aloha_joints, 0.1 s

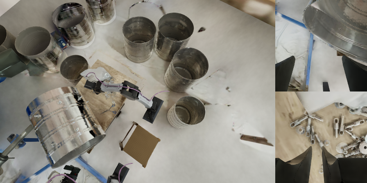R joints 14 125 100 -40 16 33, 487 -221 52, 46 -17 -87, -38 -93 -2, 18. L joints 16 58 75 -51 14 10, 275 352 305, 83 -2 -56, -2 -100 0, 87. Camera -9 -16 1324, 14 -27 -95, -88 -48 0
[0.273, 1.018, 1.304, -0.897, 0.241, 0.167, 1.00, 0.238, 2.184, 1.740, -0.690, 0.284, 0.567, 0.21]

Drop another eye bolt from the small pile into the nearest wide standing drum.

[0.273, 1.018, 1.304, -0.897, 0.241, 0.167, 1.00, 0.259, 2.196, 1.744, -0.675, 0.315, 0.589, 0.20]
